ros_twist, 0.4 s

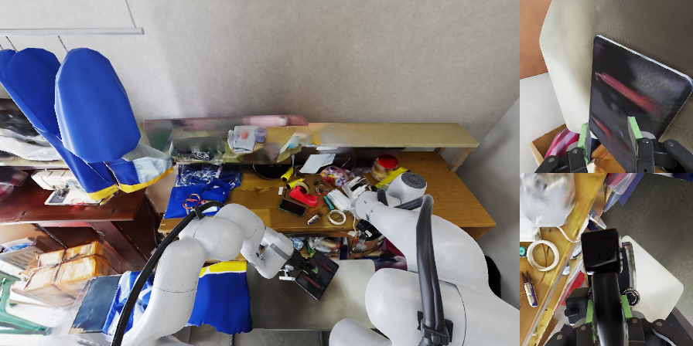R 480 -461 237, 16 -8 -98, -80 -59 -8, 32. L 400 -220 -59, -23 -73 -65, 20 61 -76, 49. Camera -50 11 1087, 70 2 -72, 2 -100 -1

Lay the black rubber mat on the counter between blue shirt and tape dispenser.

right_twist: {linear: {x: 0.000, y: 0.000, z: 0.000}, angular: {x: 0.00, y: 0.00, z: 0.00}}
right_gripper: {position: 0.000}
left_twist: {linear: {x: 0.114, y: 0.006, z: -0.011}, angular: {x: -0.14, y: 0.06, z: 0.32}}
left_gripper: {position: 0.050}
